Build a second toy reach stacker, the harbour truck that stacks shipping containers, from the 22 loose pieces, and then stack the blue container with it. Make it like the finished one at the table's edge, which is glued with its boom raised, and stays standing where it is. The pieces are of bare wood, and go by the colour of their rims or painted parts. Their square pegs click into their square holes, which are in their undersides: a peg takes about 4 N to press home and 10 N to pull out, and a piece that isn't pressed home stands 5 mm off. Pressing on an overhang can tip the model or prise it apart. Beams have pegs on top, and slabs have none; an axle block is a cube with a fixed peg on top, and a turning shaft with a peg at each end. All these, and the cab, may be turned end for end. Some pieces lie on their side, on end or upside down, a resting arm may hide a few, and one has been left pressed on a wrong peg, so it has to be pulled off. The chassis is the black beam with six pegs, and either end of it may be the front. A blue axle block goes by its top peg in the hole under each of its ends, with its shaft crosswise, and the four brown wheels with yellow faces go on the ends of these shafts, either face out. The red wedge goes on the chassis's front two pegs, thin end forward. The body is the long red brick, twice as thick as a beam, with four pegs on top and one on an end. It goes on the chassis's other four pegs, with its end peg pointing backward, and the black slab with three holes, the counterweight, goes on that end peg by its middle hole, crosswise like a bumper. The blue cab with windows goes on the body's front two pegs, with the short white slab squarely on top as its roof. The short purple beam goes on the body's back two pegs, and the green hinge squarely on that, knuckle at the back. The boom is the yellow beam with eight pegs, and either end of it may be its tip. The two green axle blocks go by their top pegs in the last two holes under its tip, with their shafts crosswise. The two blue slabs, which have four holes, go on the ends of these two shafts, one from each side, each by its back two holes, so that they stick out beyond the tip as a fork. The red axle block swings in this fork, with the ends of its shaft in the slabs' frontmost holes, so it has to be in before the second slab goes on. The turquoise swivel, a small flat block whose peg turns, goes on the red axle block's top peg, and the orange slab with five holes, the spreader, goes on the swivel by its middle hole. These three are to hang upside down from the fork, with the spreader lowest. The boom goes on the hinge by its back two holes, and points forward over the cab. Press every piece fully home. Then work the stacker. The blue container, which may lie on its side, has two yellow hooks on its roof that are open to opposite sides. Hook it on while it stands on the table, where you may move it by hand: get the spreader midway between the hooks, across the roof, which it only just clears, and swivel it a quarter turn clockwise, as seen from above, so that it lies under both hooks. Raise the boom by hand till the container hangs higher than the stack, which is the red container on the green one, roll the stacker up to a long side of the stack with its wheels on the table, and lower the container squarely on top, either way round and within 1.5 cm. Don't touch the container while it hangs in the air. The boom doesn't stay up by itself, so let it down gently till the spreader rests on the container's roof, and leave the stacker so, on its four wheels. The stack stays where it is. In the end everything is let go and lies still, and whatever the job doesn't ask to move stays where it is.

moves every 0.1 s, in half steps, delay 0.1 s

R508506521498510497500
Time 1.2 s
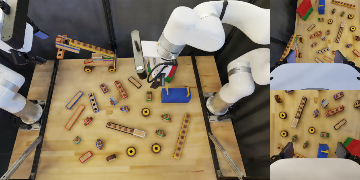C564 R514656337477597497512499401089e635602337 L422620345548586518493483598089e301617346

R517510544497520495500
R532520581495538491500
R543526604493552488500
R547530619492556486500
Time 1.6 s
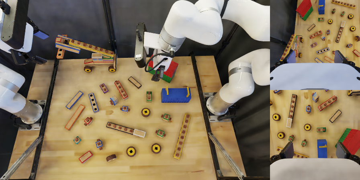C564 R519659349482598498490496401089e636603336 L422620345548586518493483598089e301617346

R547530619492554486500
R547530619495556487500
R547530619496556486500
R547532614496554486500
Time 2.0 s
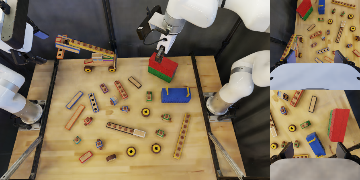C564 R529665375491600500449495414089e633602335 L422620345548586518493483598089e301617346

R545530615497556488500
R533522587499542491500
R523516558500526493500
R509508527501512497500
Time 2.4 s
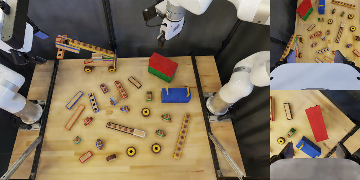C564 R537670396499600500422500437089e627601337 L422620345548586518493483598089e301617346

R502502508
hold
hold
L510518494493488500467
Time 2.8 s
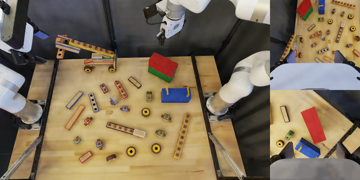C564 R538671398500600500420500440089e626600338 L422620345548586518493483598089e301617346

L521536485485478498467
L539572475476460498476
L552596467466444497493
L556612462463440501500
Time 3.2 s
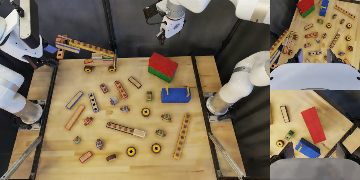C564 R538671398500600500420500440089e626600338 L429630341547587515468501595057e302615342

L556614462463438501500
L558614461464438503500
L557616459465438504500
L556616462467438503500
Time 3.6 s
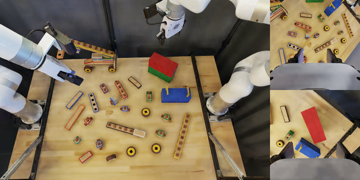C564 R538671398500600500420500440089e626600338 L442652332543590510427528563056e309609335

L555616460465438504500
L555616460466438506500
L555616460469436507500
L554616458468436509500
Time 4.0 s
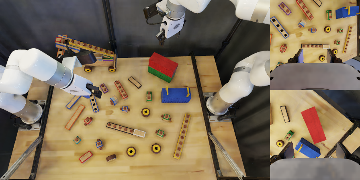C564 R538671398500600500420500440089e626600338 L455674324539592505408538509056e325602329

L556616457468436509500
L557614459471436510500
L555616456471436510500
L558614456471436510500
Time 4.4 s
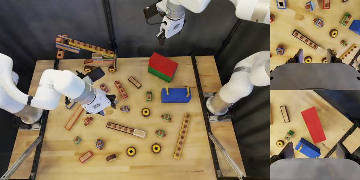C564 R538671398500600500420500440089e626600338 L467693317534594501414531459056e345598326

L556616457472436512500
L557614459472434512500
L556614457473436514500
L544606469481452511500
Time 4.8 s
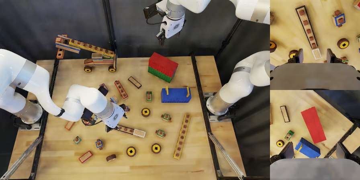C564 R538671398500600500420500440089e626600338 L481718306528596495453509412056e373604326

L533596481488466507500
L515566494493482504500
L503540501
L501516502
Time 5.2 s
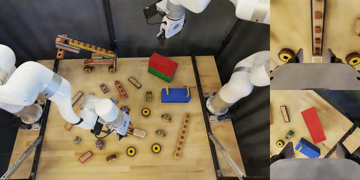C564 R538671398500600500420500440089e626600338 L487734302525597493472500404056e388611324

L498506501
hold
hold
L501514502
L503530505
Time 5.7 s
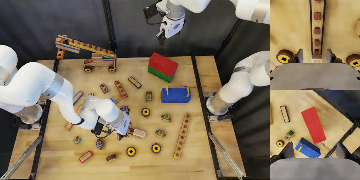C564 R538671398500600500420500440089e626600338 L487736303525596493473500404056e390612324

L500540504
L498542501
L497532499
L497522502
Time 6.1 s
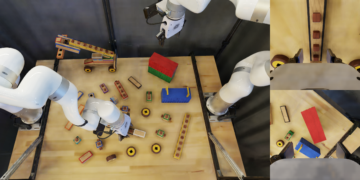C564 R538671398500600500420500440089e626600338 L487743303525596493473500404056e394615324

L500508500
hold
hold
hold
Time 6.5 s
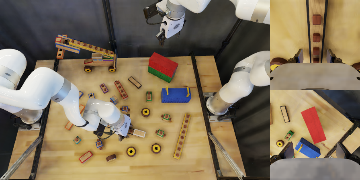C564 R538671398500600500420500440089e626600338 L487745303525597493473500404056e395616324

hold
L500502500
L500504500
L500504500
L500504500
L500504500
L500504500
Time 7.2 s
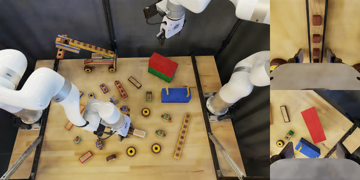C564 R538671398500600500420500440089e626600338 L487746303525597493473500404056e395616324

L500504500
L500504500
L500506500
L500506500
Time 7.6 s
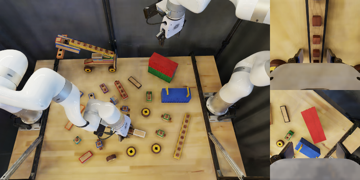C564 R538671398500600500420500440089e626600338 L487746303525597493473500404056e396617324

L498506501
L500500500
hold
hold
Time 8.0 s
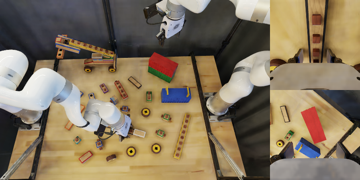C564 R538671398500600500420500440089e626600338 L488746303525596493473500404056e396617324

hold
L498494501
L497488502
L498490501500498500463
L500496500499498498463
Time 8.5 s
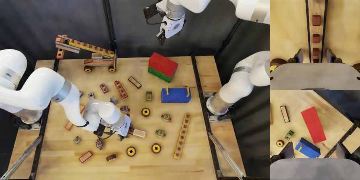C564 R538671398500600500420500440089e626600338 L487745303525597493473500404051e395616324

L500498500500500500473
L498498501500500500489
L501498502500500500488
L500500500500500500488
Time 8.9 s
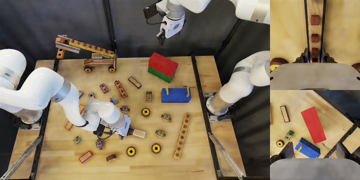C564 R538671398500600500420500440089e626600338 L487745303525597493473500404031e395616324

hold
hold
hold
hold
R495510484501484502460
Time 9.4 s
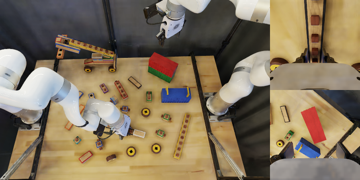C564 R538671398500600500420500440089e626601337 L487745303525597493473500404031e395616324

R490518471500468504460
R482534443503442505470
R476544424507422508490
R476552412507414508500
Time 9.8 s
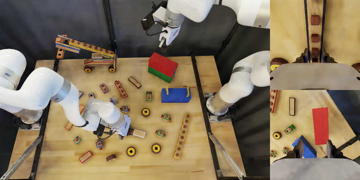C564 R534675389495600502446499416051e630601336 L487745303525597493473500404031e395616324

R477554414510412508500
R478556413514414508500
R477556411515412505500
R477556411516412504500
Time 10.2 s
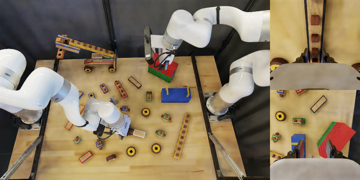C564 R528686371485599505512507401051e638603337 L487745303525597493473500404031e395616324

R477556414517414506500
R478556413521414504500
R478556416523414503500
R477558414524414502500
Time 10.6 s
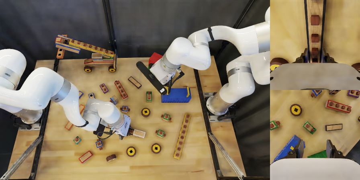C564 R521696352476597507571523434051e638603341 L487745303525597493473500404031e395616324

R477558414527416503500
R478558413529416501500
R479558415531416500500
R477558414535416500500
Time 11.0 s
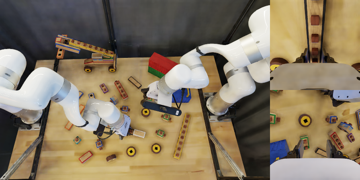C564 R515707334467594510594534498051e629601342 L487745303525597493473500404031e395616324

R477560414537416499500
R473558411537418499500
R471556412539420500500
R470554411539420500500
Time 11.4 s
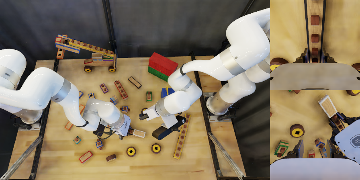C564 R509719316458590513573525563051e612600339 L487745303525597493473500404031e395616324

R470554411538422498500
R470554434531442498500
R470552453522460498500
R479536480511482498500
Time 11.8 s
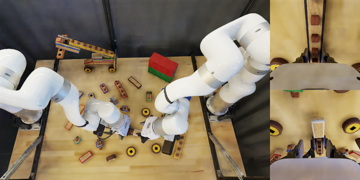C564 R503729301451586514532502595051e594604336 L487745303525597493473500404031e395616324

R490522494
R494510501
R498504501
hold
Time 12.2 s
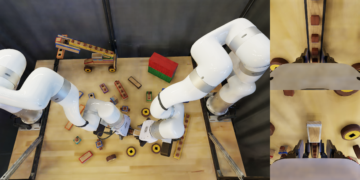C564 R500733299451586514527500596051e587606335 L487745303525597493473500404031e395616324

hold
R490510503
R484520505
R484528505
R484530505
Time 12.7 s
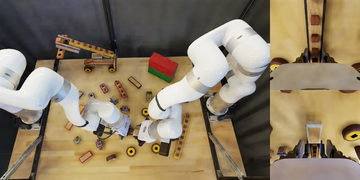C564 R498736299451586514527500596051e584607334 L487745303525597493473500404031e395616324

R488522503
R492514502
R496506500499498498469
R498502501499498498469
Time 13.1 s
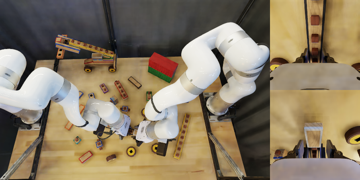C564 R496740300452586514527500596046e580609334 L487745303525597493473500404031e395616324

R499500503500502500479
R500500500500500500490
R499500498500500500490
R499500498498500501490
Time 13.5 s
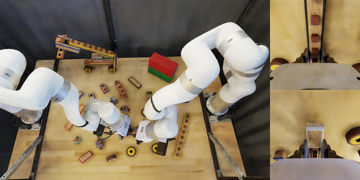C564 R496740300452587514527500596031e580610334 L487745303525597493473500404031e395616324

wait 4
R500498500 L501500502
L501502502
R500494500 L501504502
R500490500 L501504502
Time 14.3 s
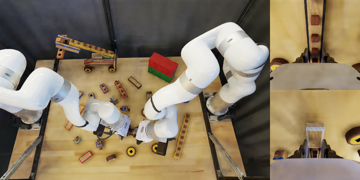C564 R496740300452587513527500596031e580609334 L487745303525596493473500404031e395616324

R497486499 L498504501
R496482498 L496506500
R495478499 L496506500
R492476498 L494508501
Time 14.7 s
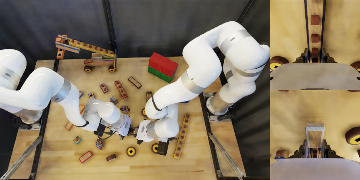C564 R497738300452587513527500596031e582609335 L488745303526596493473500404031e395616324

R496478498 L496504500
R503482501 L496502498
R501484502 L496500498
R501486502 L496498498
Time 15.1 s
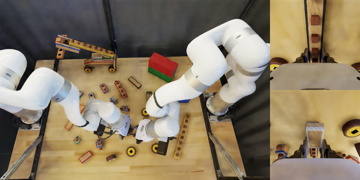C564 R496734300452587513527501596031e585607335 L488745303526596493474500404031e395616324

R503492501
hold
hold
hold
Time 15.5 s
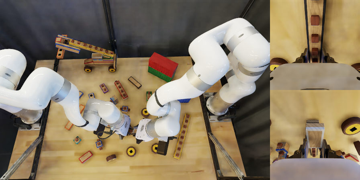C564 R496732300451586513527501596031e586606335 L487745304525596493474500404031e395616324

L499500498500500500514
L499500498500500500513
L501498497500500500511
hold
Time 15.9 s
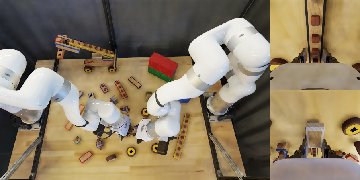C564 R496732300452587513527501596031e586606335 L487745303525597493474500404042e395616324

L500486500
L497476502
L488450503
L478432502
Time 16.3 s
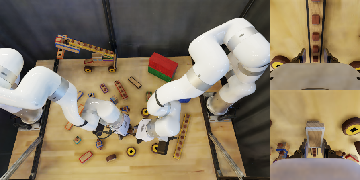C564 R496732300452587513527501596031e586606335 L486741303525597493474500404044e391614324

R502492499 L445430498502500503500
R504484500 L414440496502502508500
R500476512502498499490 L391448493503502510500
R495474524501498497490 L382452493504500511500
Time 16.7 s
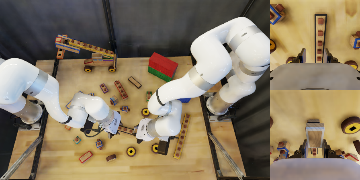C564 R497730300452587513526500596031e587606336 L472729303520598494473500404044e376605324

R477504555498496497490 L378456494504500511500
R464536580499492494490 L381456496503500510500
R468560579499498491490 L379456493503502510500
R477562551499498494490 L381456492503500510500
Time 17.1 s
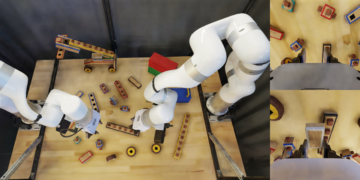C564 R492733312454588510522500598031e585607339 L445721302510599497474500404044e353599326

R489554525 L384456492503500510500
R495542512 L386458493503502510500
R499526498 L418466495503502505500
R499514503 L447476497501502502500
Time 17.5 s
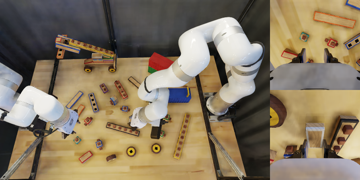C564 R490742317456589510521500598031e577611340 L421713300501600500474500404044e330600329

R498504501 L474488499
L496496500
hold
hold
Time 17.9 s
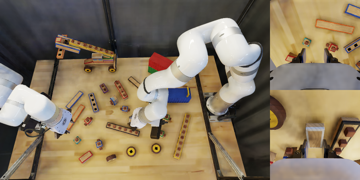C564 R490743317456589510521500598031e576612340 L416711300500600500473500404044e323602331

R500502500500500500514 L520508502500498500505
R500502500500500500511 L540514504500498500505
R500500500500500500507 L572528508
L602538511
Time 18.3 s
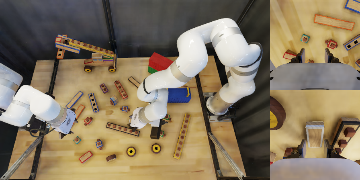C564 R490744317456589510521500598040e576612340 L423713301501600500473500404048e331601329

R503490501 L610548513
R505480501 L614548511
R533462501499500494500 L615548513
R563448500496500486500 L618548514
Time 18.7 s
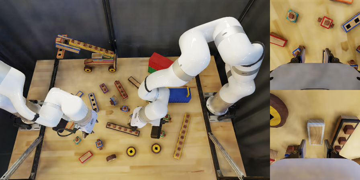C564 R491741317458590509521500598040e579610341 L446721303501600500473500404048e358600325

R567454500497500488500 L618548514
R562468495498498489500 L617548512
R559474498498498489500 L591552511
R557474499497500490500 L566558510
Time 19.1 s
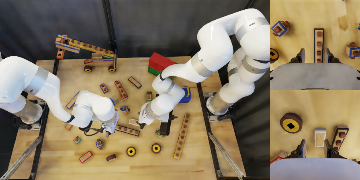C564 R504732318467594507521500598040e594603341 L470730306501600500473500404048e381607324

R559474498498500489500 L533546504
R560472499498500489500 L508532502
R558470500498498489500 L500514500
R558470503498498489500 L498506501
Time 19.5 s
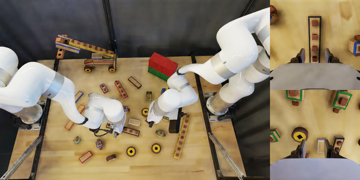C564 R516727318476597505521500598040e609600338 L476738307500600500474500404048e390613323

R577458505498500485500
R598446509498502480500
R597440507494502482500
R596442508494500482500
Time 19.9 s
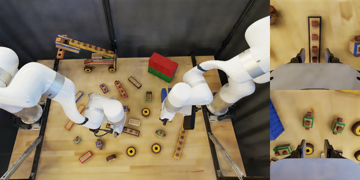C564 R536719318491600503520499598040e630601338 L476738307500600500474500404048e391613323

R570456507497502488500
R541468503497502495500
R522486501
R503496501
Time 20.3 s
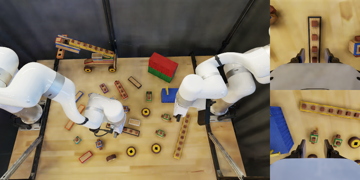C564 R549711319500600500521500598040e646606341 L476738307500600500474500404048e391613323

hold
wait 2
L499512498
L499522498
L497530499
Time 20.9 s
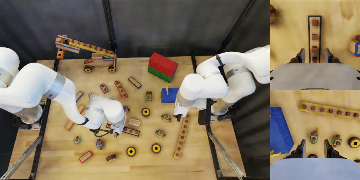C564 R550711320500600500521500598040e647606341 L477740306501600500474500404048e391613323

L498532501
L497524499
L497514499
L500506500500500500471
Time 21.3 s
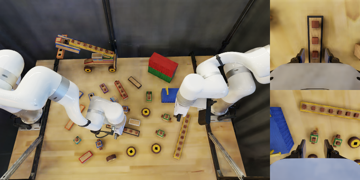C564 R550711320500600500521500598040e647606341 L476745306500600500474500404048e394615322

L501502502500500500471
L501500502500500500479
L502498499500500500488
L502498499500500500488
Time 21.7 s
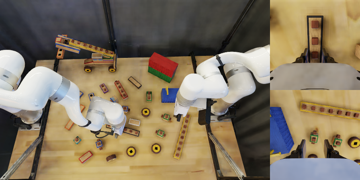C564 R550711320500600500521500598040e647606341 L476746306500600500474500404031e394615322

L500500500500500500488
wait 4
L500490500
L500482500
L504460502502510499490
L504444507500522500490
L512446512499550498490
